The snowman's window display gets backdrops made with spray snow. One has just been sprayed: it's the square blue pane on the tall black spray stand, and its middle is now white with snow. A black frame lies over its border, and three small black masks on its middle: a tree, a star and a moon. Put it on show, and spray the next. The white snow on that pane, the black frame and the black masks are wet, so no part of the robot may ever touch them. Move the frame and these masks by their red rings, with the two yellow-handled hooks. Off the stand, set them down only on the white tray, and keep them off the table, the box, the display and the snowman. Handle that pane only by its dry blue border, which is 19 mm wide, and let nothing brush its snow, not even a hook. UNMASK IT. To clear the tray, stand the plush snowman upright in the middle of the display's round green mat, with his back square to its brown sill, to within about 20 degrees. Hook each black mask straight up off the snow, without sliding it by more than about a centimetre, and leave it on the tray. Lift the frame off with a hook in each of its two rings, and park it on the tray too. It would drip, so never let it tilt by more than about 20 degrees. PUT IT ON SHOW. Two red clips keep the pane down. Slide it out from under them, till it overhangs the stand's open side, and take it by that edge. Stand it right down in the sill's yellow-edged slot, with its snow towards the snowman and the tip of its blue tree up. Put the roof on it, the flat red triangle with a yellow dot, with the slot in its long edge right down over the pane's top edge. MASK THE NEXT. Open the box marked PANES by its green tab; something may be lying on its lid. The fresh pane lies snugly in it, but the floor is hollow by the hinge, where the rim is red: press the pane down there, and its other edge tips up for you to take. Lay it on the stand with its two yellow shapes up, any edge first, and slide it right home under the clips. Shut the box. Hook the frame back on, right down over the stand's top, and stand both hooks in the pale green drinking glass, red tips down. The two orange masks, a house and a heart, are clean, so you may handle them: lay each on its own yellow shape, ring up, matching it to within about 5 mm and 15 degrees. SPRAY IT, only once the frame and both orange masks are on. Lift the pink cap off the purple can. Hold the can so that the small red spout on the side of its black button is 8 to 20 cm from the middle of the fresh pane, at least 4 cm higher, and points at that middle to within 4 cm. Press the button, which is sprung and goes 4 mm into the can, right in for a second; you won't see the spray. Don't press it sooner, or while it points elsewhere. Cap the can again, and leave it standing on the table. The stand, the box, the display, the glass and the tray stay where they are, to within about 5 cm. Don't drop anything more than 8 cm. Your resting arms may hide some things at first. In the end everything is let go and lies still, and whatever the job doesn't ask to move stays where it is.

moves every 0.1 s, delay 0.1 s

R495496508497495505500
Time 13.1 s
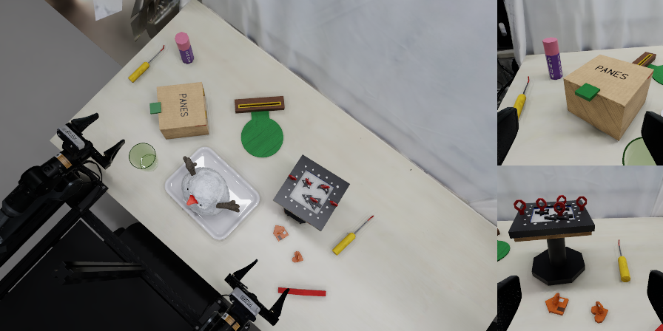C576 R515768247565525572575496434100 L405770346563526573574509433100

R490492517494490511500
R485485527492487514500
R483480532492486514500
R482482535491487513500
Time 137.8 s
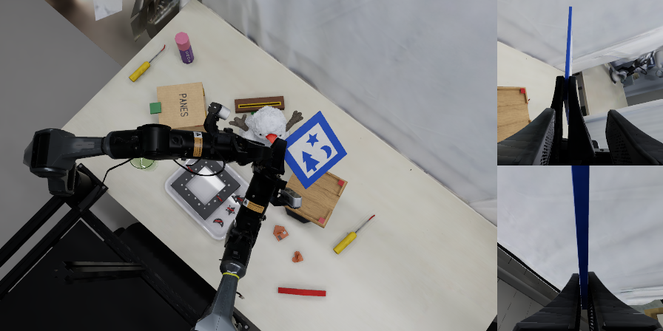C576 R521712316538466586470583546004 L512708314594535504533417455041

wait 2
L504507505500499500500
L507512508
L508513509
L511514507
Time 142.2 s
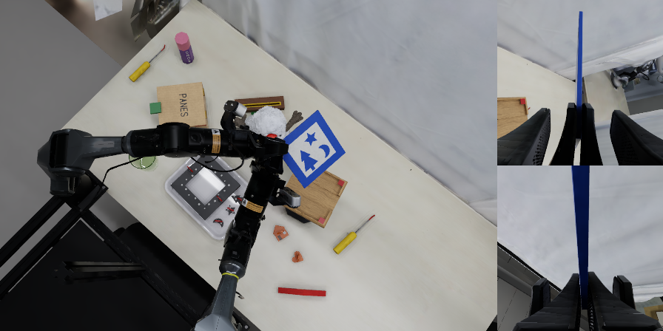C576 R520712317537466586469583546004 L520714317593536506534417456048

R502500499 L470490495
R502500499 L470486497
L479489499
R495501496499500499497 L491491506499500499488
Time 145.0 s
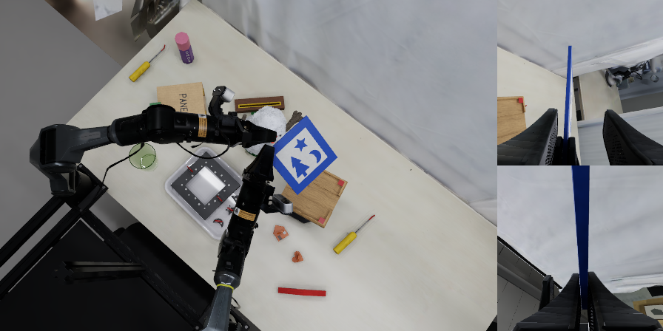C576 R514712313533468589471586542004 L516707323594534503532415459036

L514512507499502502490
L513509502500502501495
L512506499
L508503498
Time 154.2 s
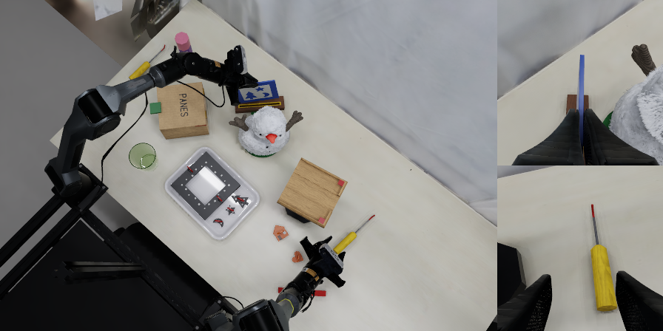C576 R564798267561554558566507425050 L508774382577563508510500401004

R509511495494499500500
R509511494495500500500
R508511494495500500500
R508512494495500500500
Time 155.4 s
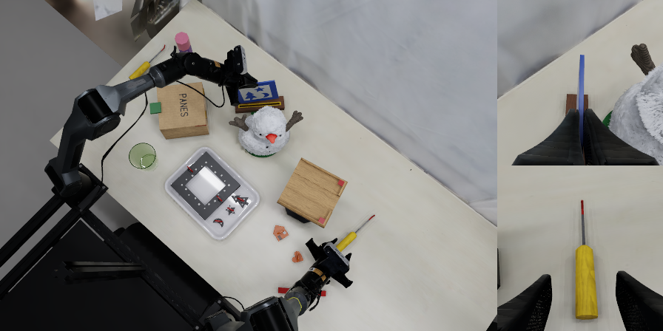C576 R569802266561557555567499426050 L508774382577563508510500400004

R500502499
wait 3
L502502499
L503503498501500499497
L505504498
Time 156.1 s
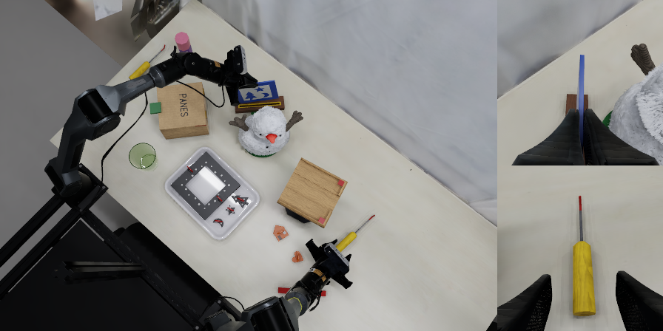C576 R569803266561557555567499426050 L508774382577563507510500400004

L506504498501500498497
L506502499
L504503500
L503504500
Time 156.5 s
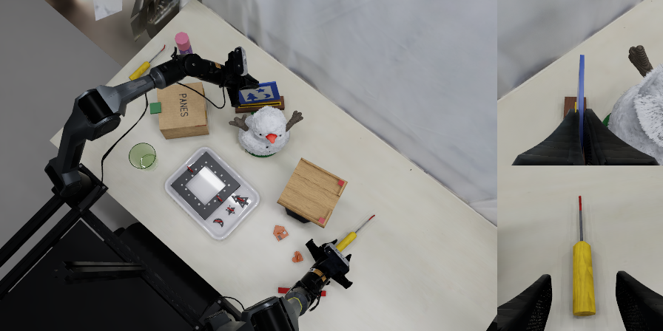C576 R569803266561557555567499426050 L509774381579561507509500400004

L502505501
L502505501
L502504501
L502504500
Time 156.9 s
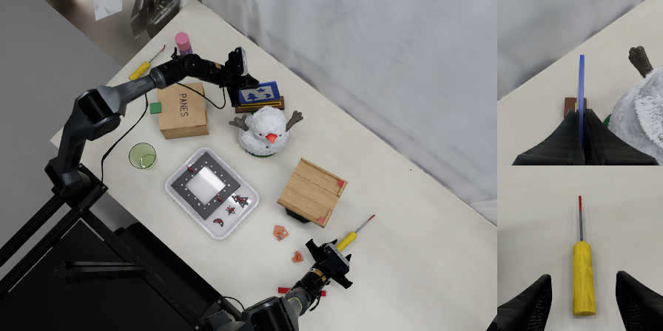C576 R569803266561557555567499426050 L509774382579561508509500400004

L501503500
L501502500
hold
hold
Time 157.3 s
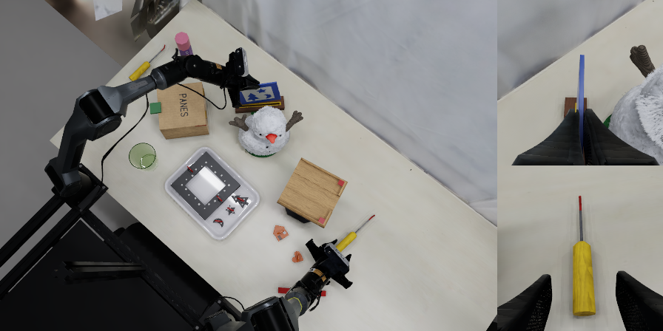C576 R569803266561557555567499426050 L510776382579561508510500400004

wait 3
L500503500
L500506500500500501497
L500509500
L499512500498500502497
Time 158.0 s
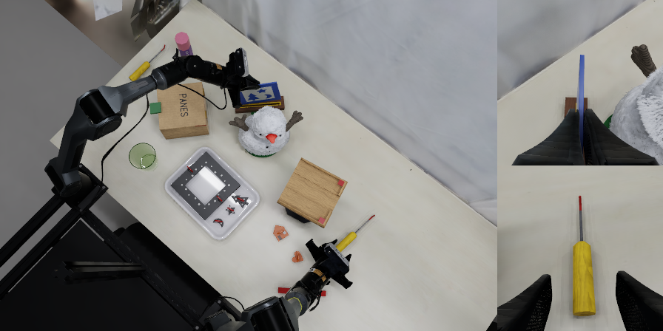C576 R569803266561557555567499426050 L510776382578562508510500400004

L499512500
L499512500
L499510500499500502497
L499510500
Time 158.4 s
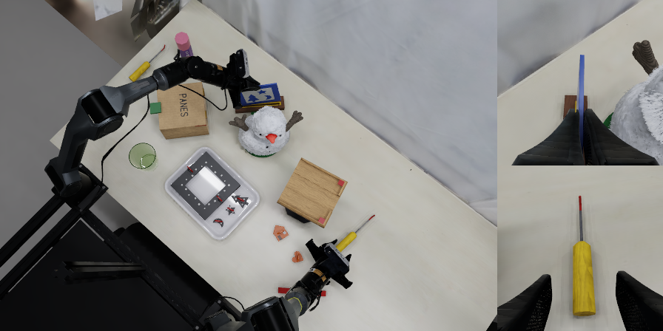C576 R569803266561557555567499426050 L510778382578562508510500400004

L498510500
L496510500
L494510501500500501497
L492511500500500500497
L491511500500501500497
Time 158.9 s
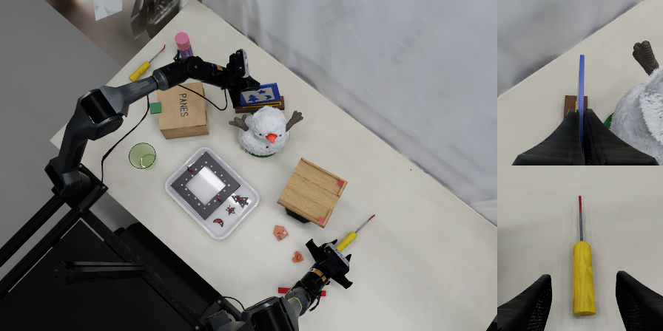C576 R569803266561557555567499426050 L510778381579561508510501401004

L493511500
L494512500
L495512500
L495512500
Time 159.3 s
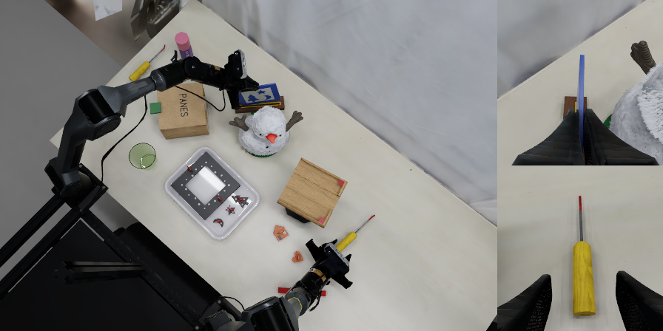C576 R569803266561557555567499426050 L509777381580560508509501400004

L495512500
L495512500
L495512500
L496511500
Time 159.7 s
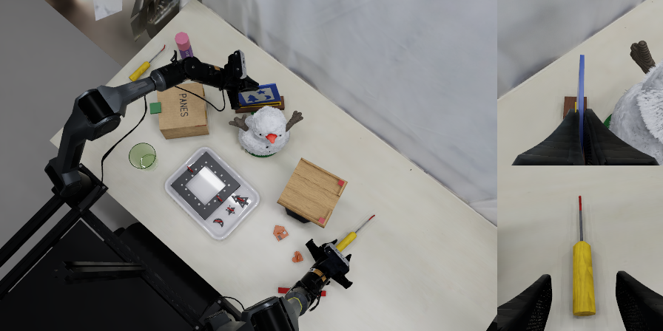C576 R569803266561557555567499426050 L509777381580559508509501400004

L496511500
L496510500
L496510500
L499506499
L501502497
L503499497
L504496497
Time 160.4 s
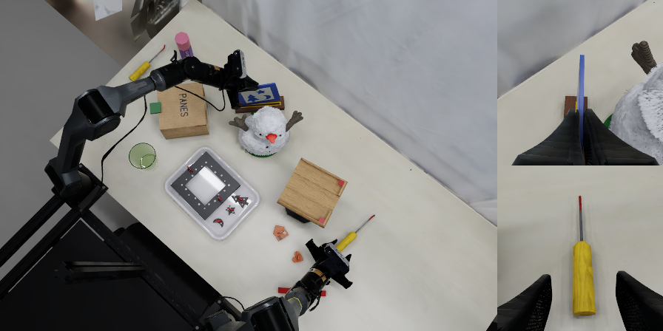C576 R569803266561557555567499426050 L509777382580560509511500401004

L505495496
L505495496
L504496496
L504495496
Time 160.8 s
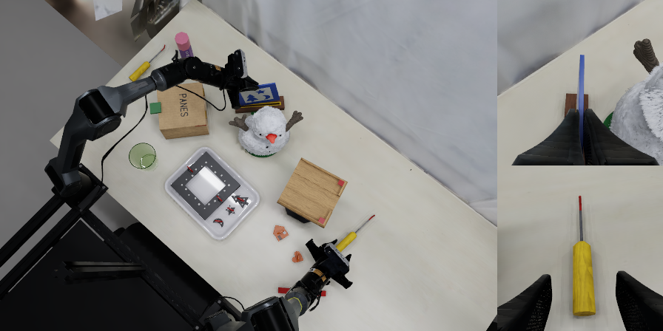C576 R569803266561557555567499426050 L509778382578561509511500401004

L504495496
L504495496
L503496497
L503495499
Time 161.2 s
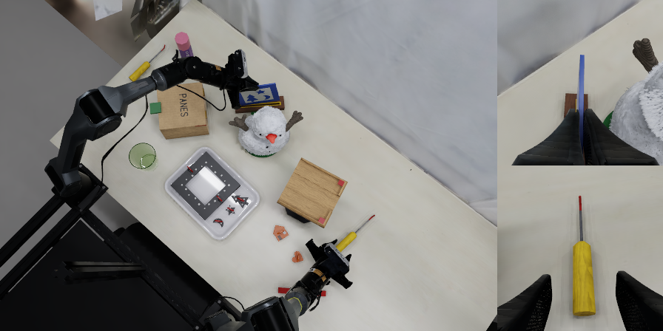C576 R569803266561557555567499426050 L509778382578562508510500401004

L502496499
L502496499
L502496499
L502496499
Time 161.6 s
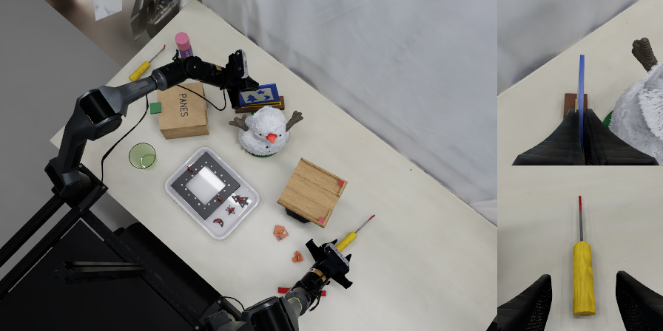C576 R569803266561557555567499426050 L509778381578562508509500400004

L502496499
L502497499
L502497499
L501497499
L501497499
L501497499
L500495501
L500495501
L500496501
L500496501
L500496501
L500496501
L500496501
L500497501501500499497
L500499501
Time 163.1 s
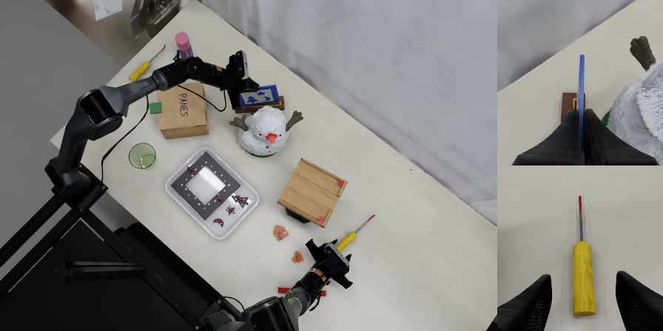C576 R569803266561557555567499426050 L509778381578562507509500400004

L499500501
L498503502502499500497
L497506502
L498507502
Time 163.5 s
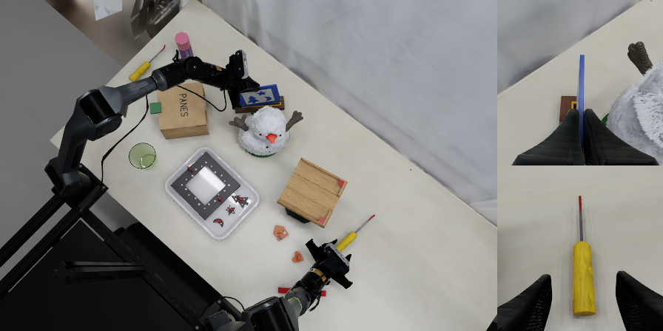C576 R569803266561557555567499426050 L510777380579561507510499400004

L497507503
L496507504
L495508504
L495508504
